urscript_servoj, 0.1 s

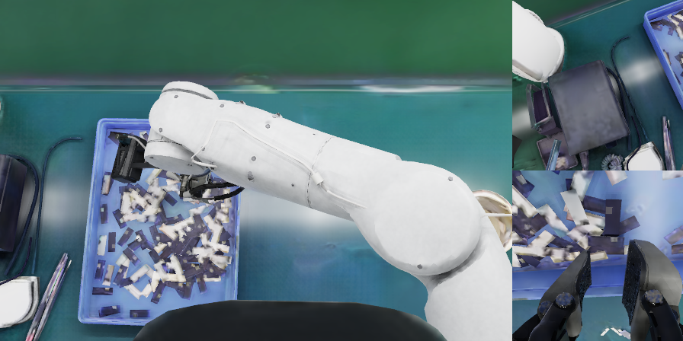R joints 5 -101 -27 -55 6 -13 69, 414 86 60, 0 0 -100, 99 -17 0, 24. L joints 105 -52 -145 -120 11 -31 -77, 354 449 293, 76 -31 -57, -37 -93 2, 120. Camera 181 0 984, 26 0 -97, 0 -100 0
servoj([0.0867, -1.7691, -0.4660, -0.9648, 0.1108, -0.2194, 1.2031]) # right
rq_move(205) # right
servoj([1.8302, -0.9120, -2.5276, -2.1015, 0.1850, -0.5385, -1.3476]) # left
rq_move(0) # left

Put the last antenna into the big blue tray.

servoj([0.1916, -1.5960, -0.4673, -1.2025, 0.0719, -0.2936, 1.1806]) # right
